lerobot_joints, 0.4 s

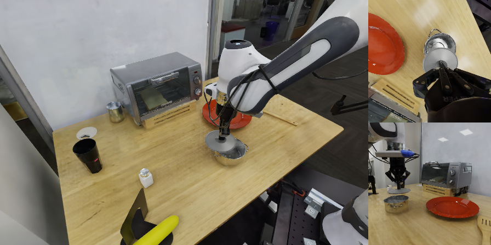R joints -21 -1 11 -143 0 143 -36, 457 -78 108, -1 0 -100, -42 91 0, 3. Camera 324 431 615, 39 -65 -65, -86 -51 0
{"j1.pos": -20.7, "j2.pos": -1.4, "j3.pos": 11.0, "j4.pos": -143.2, "j5.pos": 0.0, "j6.pos": 142.6, "j7.pos": -35.6, "grip.pos": 3}

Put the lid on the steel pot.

{"j1.pos": -20.9, "j2.pos": -3.0, "j3.pos": 11.2, "j4.pos": -144.3, "j5.pos": 0.9, "j6.pos": 142.6, "j7.pos": -36.9, "grip.pos": 0}
